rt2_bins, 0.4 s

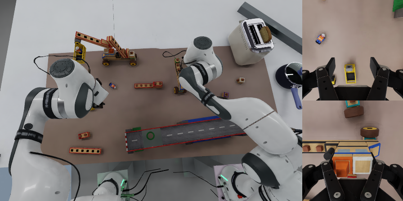R 650 -78 126, 0 0 -100, -100 -6 0, 64. L 517 379 226, 0 0 -100, -100 -7 0, 68. Camera 324 140 934, 23 -2 -97, -5 -100 1

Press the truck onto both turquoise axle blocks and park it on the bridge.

0 129 128 126 128 128 128 185 128 128 128 128 128 128 56
